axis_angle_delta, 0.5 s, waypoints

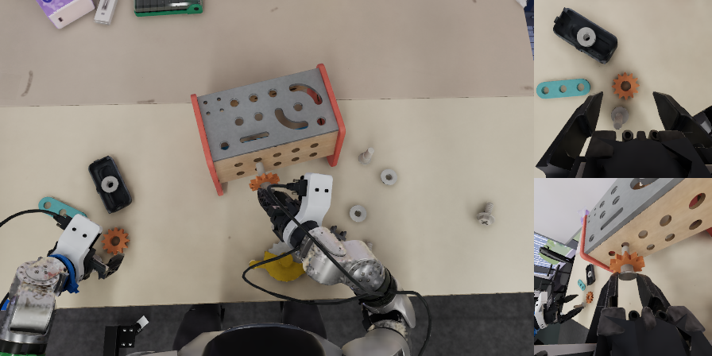R 268 -19 134, 70 47 -53, 6 -79 -61, 25. L 193 281 51, 42 -25 -87, -51 -86 0, 71. Camera 103 -6 847, 26 -1 -97, -2 -100 1

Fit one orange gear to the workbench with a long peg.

right position: 0.7 0.0 -0.2; rotation: -0.10 -0.70 -0.71 0.7; gripper: 0.0
left position: 0.0 0.0 0.0; gripper: 7.2
